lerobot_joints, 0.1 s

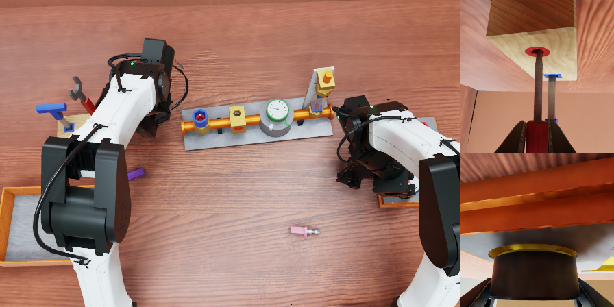R joints 11 112 65 -61 39 -62, 279 -311 55, -14 -67 -73, 98 -20 0, 53. L joints -9 123 90 -53 -51 94, 430 315 105, 17 76 -63, -98 20 -2, 15. Camera 37 41 896, 35 1 -94, -3 -100 -2
{"right_j1.pos": 10.8, "right_j2.pos": 112.3, "right_j3.pos": 64.8, "right_j4.pos": -61.0, "right_j5.pos": 39.3, "right_j6.pos": -62.1, "right_grip.pos": 53, "left_j1.pos": -8.8, "left_j2.pos": 122.7, "left_j3.pos": 89.8, "left_j4.pos": -52.6, "left_j5.pos": -51.3, "left_j6.pos": 94.1, "left_grip.pos": 15}

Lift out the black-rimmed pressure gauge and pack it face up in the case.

{"right_j1.pos": 11.1, "right_j2.pos": 112.9, "right_j3.pos": 64.1, "right_j4.pos": -60.3, "right_j5.pos": 39.3, "right_j6.pos": -61.9, "right_grip.pos": 12, "left_j1.pos": -8.8, "left_j2.pos": 124.3, "left_j3.pos": 88.3, "left_j4.pos": -49.9, "left_j5.pos": -51.1, "left_j6.pos": 94.5, "left_grip.pos": 0}
